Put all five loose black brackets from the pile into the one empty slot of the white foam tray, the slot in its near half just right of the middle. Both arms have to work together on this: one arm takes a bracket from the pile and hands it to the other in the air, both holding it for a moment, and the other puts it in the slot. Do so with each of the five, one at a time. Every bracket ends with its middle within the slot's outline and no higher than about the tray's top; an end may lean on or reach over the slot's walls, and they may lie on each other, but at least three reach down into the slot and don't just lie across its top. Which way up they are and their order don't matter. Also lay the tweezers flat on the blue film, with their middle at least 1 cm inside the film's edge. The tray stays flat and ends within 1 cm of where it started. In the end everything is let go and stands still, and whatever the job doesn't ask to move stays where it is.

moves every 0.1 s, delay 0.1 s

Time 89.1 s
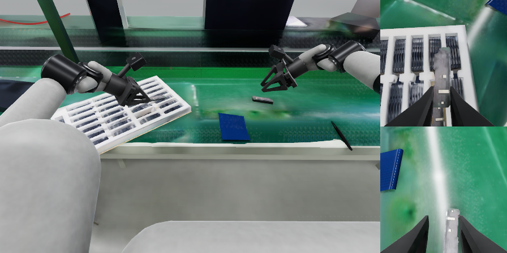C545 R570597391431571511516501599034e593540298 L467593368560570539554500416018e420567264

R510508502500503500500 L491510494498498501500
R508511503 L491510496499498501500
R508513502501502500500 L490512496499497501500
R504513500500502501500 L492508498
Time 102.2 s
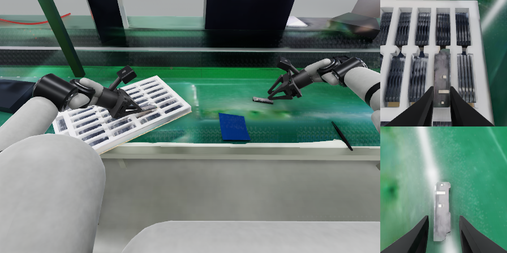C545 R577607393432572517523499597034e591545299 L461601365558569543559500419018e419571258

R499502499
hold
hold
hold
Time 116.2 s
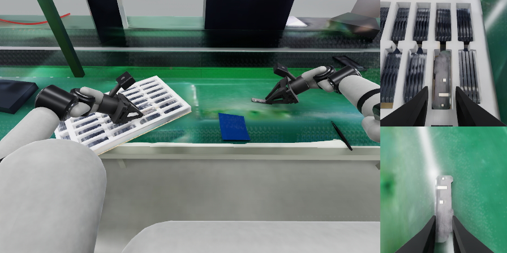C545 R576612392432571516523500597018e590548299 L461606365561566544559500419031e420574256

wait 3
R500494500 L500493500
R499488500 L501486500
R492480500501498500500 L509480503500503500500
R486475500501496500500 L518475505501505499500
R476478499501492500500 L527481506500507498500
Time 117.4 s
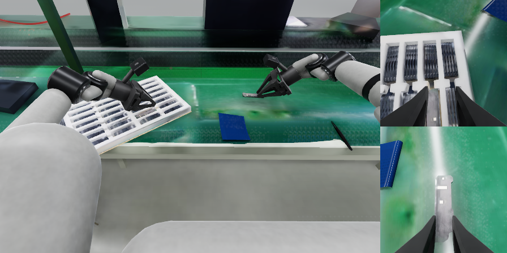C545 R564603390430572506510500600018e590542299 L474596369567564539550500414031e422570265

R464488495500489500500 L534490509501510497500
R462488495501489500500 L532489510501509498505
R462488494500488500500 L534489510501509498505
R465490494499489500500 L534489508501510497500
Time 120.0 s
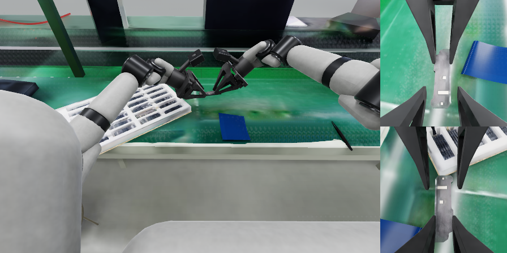C545 R524596382431571485480501598018e581540303 L515595380580557518522500402035e443571288

L499500501500500500478
L500500500499500500489
hold
hold
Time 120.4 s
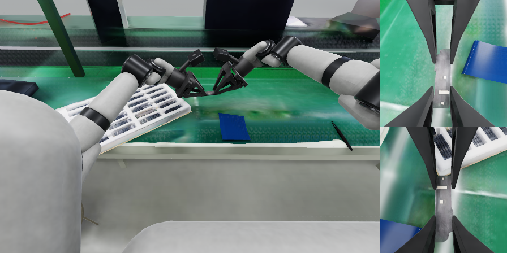C545 R524596382431571485480501598018e581540303 L515595381580557518522500402018e443571288

hold
L500500500500500500506
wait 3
R500500500500499500517
R500500500500499500517
R499500500500499500511
hold
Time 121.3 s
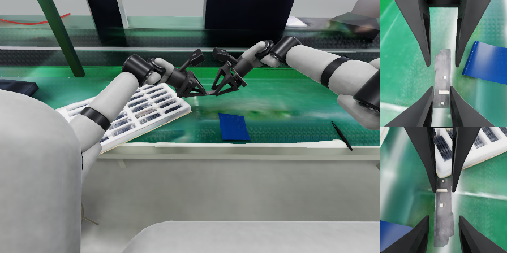C545 R523596382431571485480501598033e580540303 L515595381580557518521500402018e443571288

hold
hold
hold
R506495501 L496500499
R511491502 L493500498
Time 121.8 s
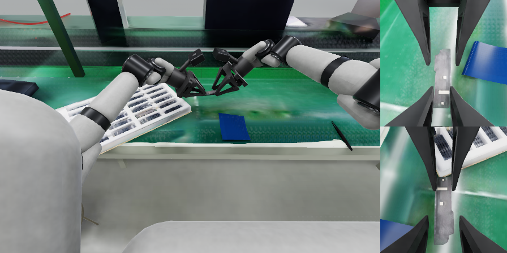C545 R524596382432571485479501598034e581540303 L515595381580557518521500402018e443571288

R522488501500504500500 L491499498
R531486500500508499500 L490498498
R539493496499514497500 L488499496499499499500
R538498493499518497500 L486499494
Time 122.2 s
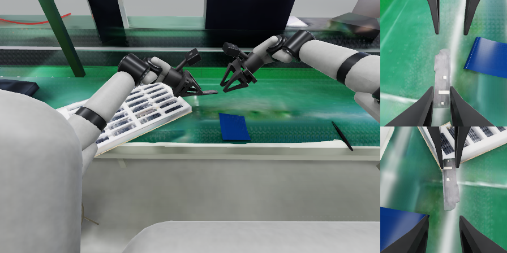C545 R532591382431571488486502599034e587538300 L512595381579558519522501403018e441570287

R526501493499512498500 L489499496
R528501494499513498500 L488500496500499500500
R529501492499517498500 L488498494500498499500
R522501492499511498500 L490499496
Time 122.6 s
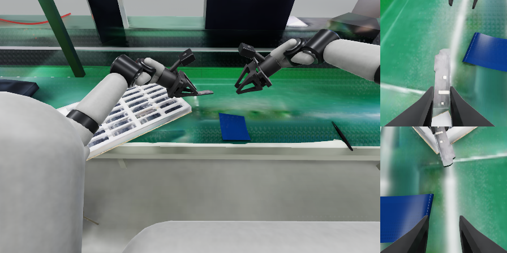C545 R543591379431573501506504600034e598533293 L507594379579558520523501403018e438570285

R529501494499512497500 L484502496499496500500
R530501491498516497500 L480500494499495500500
R523501492498511498500 L483500496500496500500
R527501494499513498500 L482502496500496500500
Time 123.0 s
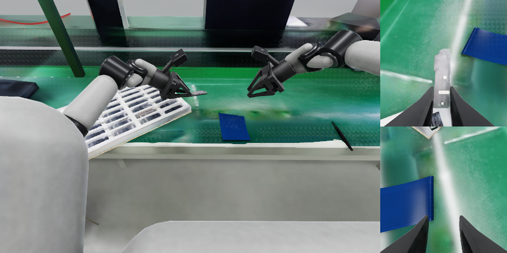C545 R553592376435575511523506597034e605529286 L501594377578558523528500404018e434571281

R529501491499516498500 L480501494500495499500
R522502490498511498500 L485500496500496500500
R528502492498512497500 L482502495499495501500
R530502490498516497500 L479500493499494500500
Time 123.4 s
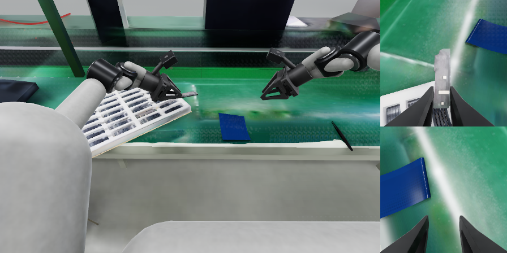C545 R563592373439577521540506591034e610526279 L494594376577558527533500406018e431571277

R519502491499511498500 L484500495500496500500
R526502492499513498500e510497485 L481503495499495500500
R530502489498516498500 L479501493500494499500
R521504490498511498500 L483501495500496500500
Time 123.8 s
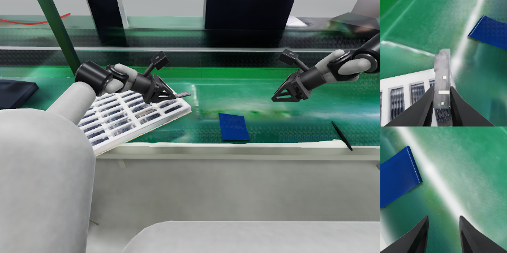C545 R572592371446578531556506583034e613523274 L488593373575558532539500408018e427572272

R526504491498512497500 L483504494499496501500
R531505488497516498500 L479501492499494500500
R520504489497511499500 L483501495500495500500
R526504490498512498500 L483504494499496500500
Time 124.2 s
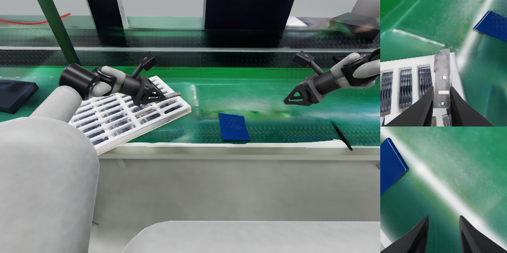C545 R583593368454580539570506571034e616520268 L480593371572559537546501411018e424572267

R530504488498516497500 L480501492499495500500
R521504488498511498500 L484500495500496500500
R525504488497512498500 L486503495500496500500
R528504488497516498500 L484503493500495500500
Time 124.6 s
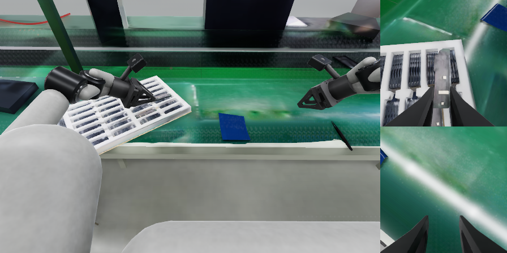C545 R593593365463582545582505557034e617518264 L473593369570559541551501414018e422572263

R520505489498511498500 L487502495500496500500
R524504489498511497500 L487503495499497500500
R528503487497516498500 L483501494499496500500
R521504488497511498500 L486501496500496500500
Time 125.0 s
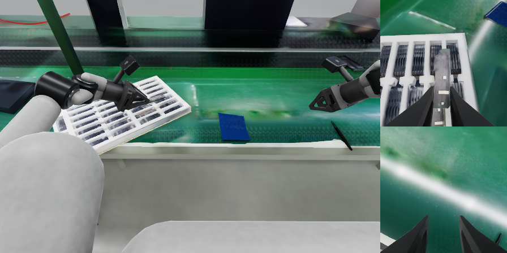C545 R602594362474583549591504541034e618517261 L467594368567559545555501417018e421573259

R524504488498511498500 L493506496
R530505486497516498500 L495510495499498499500
R522505489497512498500 L495506497
R523505489497511498500 L495505498
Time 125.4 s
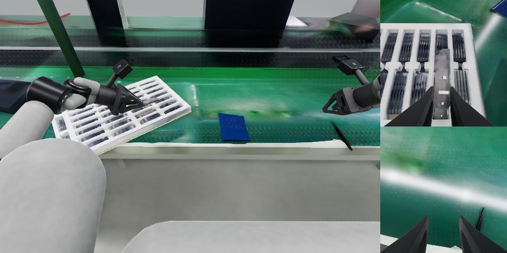C545 R611594358484585551597503525034e619515258 L463596366565559547558499419018e420574256

R527505488498514498500 L494505498501499500500
R525506487497512498500 L495505498
R520511489497509498500 L498506499
R515514492498507498500 L499504500
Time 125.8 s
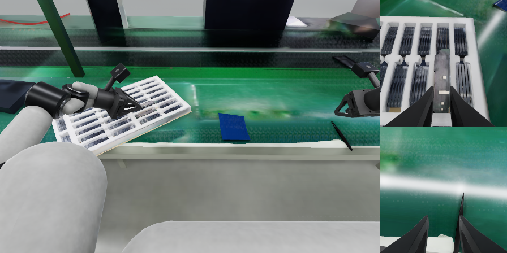C545 R620595356494586551599501510034e619515257 L461598365565559547559500419018e420575254

R512516492498506499500 L499504500
R510513493498505500500 L498505500
R507508495499504500500 L498503501
R504508496 L499503501
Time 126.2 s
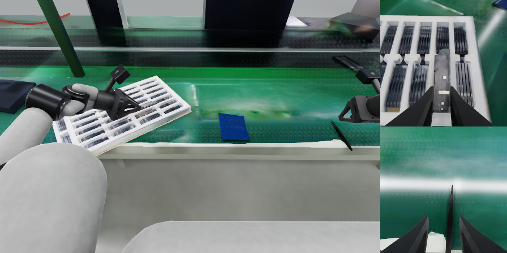C545 R624599354498586550600500503034e619516257 L461599365565559548559500419018e420576254

R502510496 L500504500
R502512496 L500505500
R503512496 L500506500500499500500
R503511496 L500506500
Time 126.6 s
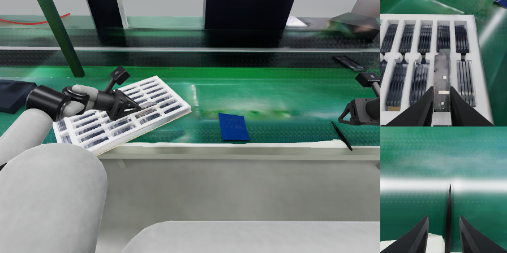C545 R624601354498586551600501502034e619517257 L461600365565559548559500419018e420576254

R502508497 L500505500
R501505497 L501503500
R501503497 L500502500
R501503498
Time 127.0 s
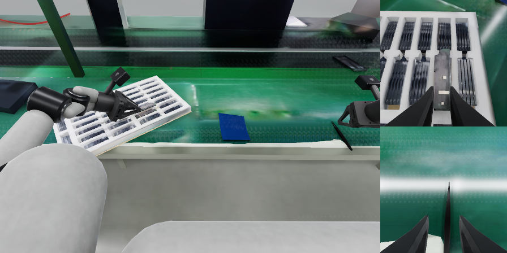C545 R625603353499586550600501501034e619518257 L460601365564559548560500420018e420576254

R501503498
R501503498
R501503498
R501502499
hold
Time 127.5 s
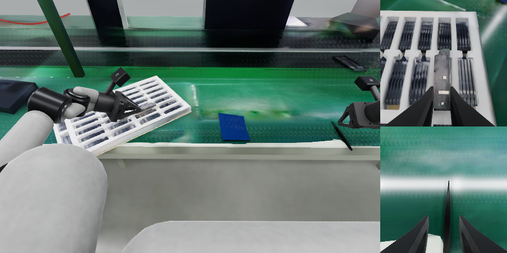C545 R625603353499587550600501501034e619518257 L460601365564559548560500420018e420576254

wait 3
R501506498500501499500 L500504500
R502511496 L500508499
R500510496 L499507499
R500508498499501501500 L500504500
